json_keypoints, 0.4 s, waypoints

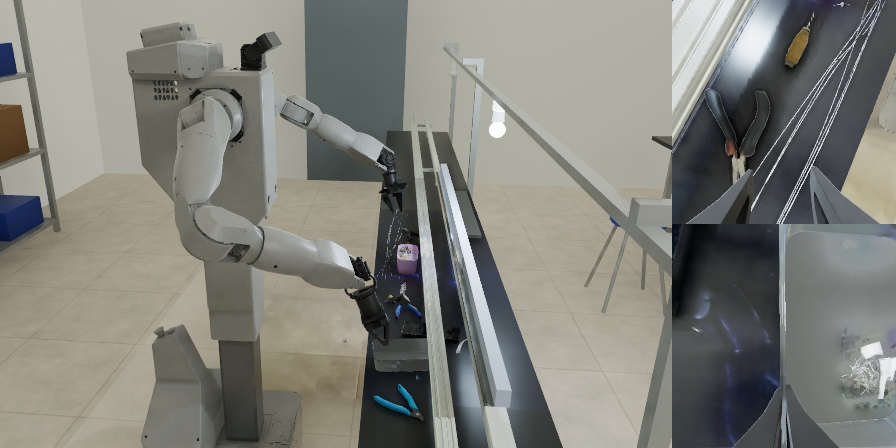R 506 -388 31, 40 -13 -91, 10 -98 18, 2. L 551 503 109, 22 -49 -85, -92 -40 -1, 37. Base. Head 0 57. Camera 489 -1790 880, -8 94 -34, 100 8 0
{"right": {"points": [458.0, -372.9, 139.7, 505.0, -377.4, 28.8, 507.2, -399.3, 32.9]}, "left": {"points": [524.1, 561.3, 210.4, 524.4, 491.7, 108.6, 576.6, 514.5, 109.1]}, "base": [0.0, 0.0, 0.000], "head": [0.000, 1.001]}

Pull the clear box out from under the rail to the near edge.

{"right": {"points": [448.0, -358.3, 140.2, 493.8, -365.5, 29.1, 494.3, -385.3, 32.4]}, "left": {"points": [523.9, 561.4, 210.0, 523.8, 491.4, 108.3, 576.9, 514.6, 108.8]}, "base": [-0.1, -0.1, 0.000]}
